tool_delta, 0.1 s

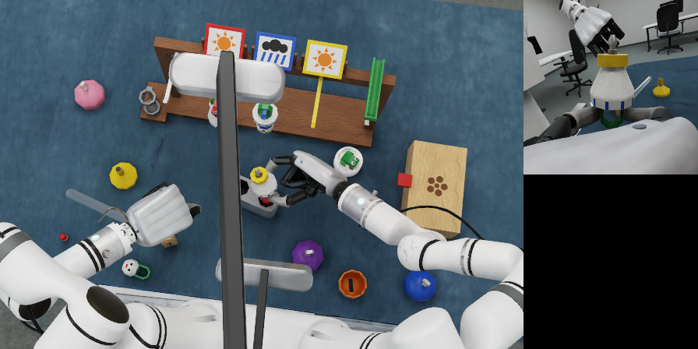R 12 1183 290, -94 15 -30, -26 24 94, 25, tips -1 95 124, -16 117 151, -14 79 81, -30 80 71, -46 83 61. L -169 1184 241, 7 99 13, 88 -12 45, 50, tips 2 83 132, 20 129 150, 18 80 81, 34 81 71, 54 79 71. Camera 1354, 0 97 26, 100 0 0

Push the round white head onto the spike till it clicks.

R500500500500500500475t500500501i500499500 L489471515502510492506t500500500i500499500
